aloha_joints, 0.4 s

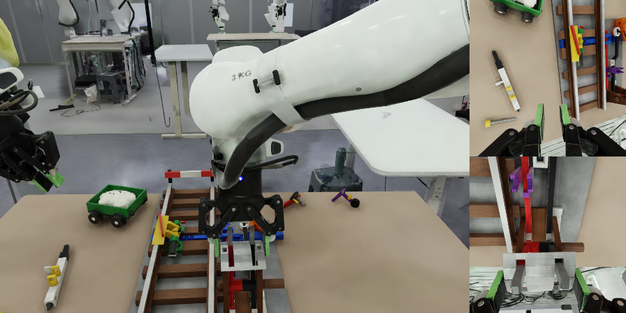R joints 37 4 4 -112 8 104 36, 367 -40 141, -25 -2 -97, 6 -100 0, 76. L joints -39 -36 33 -140 -4 125 -5, 450 316 239, 20 -40 -89, -1 -91 41, 20. Camera -108 -34 557, 90 1 -43, 1 -100 -1
[-0.672, -0.629, 0.574, -2.438, -0.072, 2.177, -0.090, 0.24, 0.640, 0.075, 0.072, -1.956, 0.145, 1.822, 0.630, 0.93]

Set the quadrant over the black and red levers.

[-0.672, -0.629, 0.574, -2.438, -0.072, 2.177, -0.090, 0.24, 0.642, 0.068, 0.074, -1.976, 0.148, 1.836, 0.631, 0.43]
